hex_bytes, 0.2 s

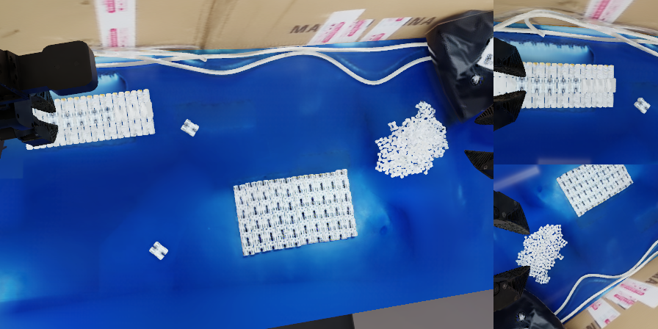R 449 710 145, -32 94 14, 39 0 92, 44. L -118 823 173, 26 97 4, 17 0 -99, 19. Camera 851, 18 97 14, 98 -19 0

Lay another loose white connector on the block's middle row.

80080080080080080086580A7F9802800800800DEF
